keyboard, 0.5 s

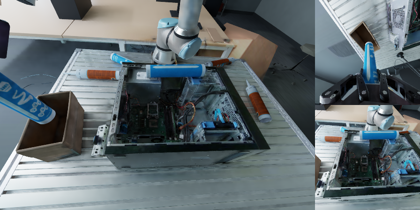R -300 168 175, -15 79 -59, 94 -7 -33, 48. Camera 486, 8 80 60, 100 -10 0

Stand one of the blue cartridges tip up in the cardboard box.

> d9 r1 s3 k1 q1 j1 x11
